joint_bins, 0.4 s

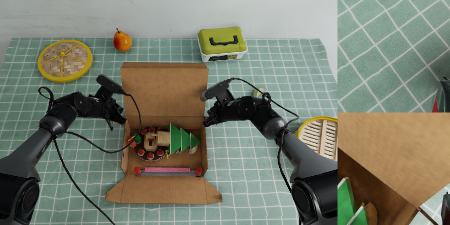R joints 14 100 -67 24 34 -39, 401 -146 100, 39 34 -85, 60 -80 -4, 0. L joints -11 99 -69 -29 37 46, 409 155 110, 41 -37 -84, -61 -79 5, 0. Camera 0 -3 851, 47 0 -88, 0 -100 0

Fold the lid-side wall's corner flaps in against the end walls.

129 128 129 128 127 128 0 127 128 128 129 128 126 0
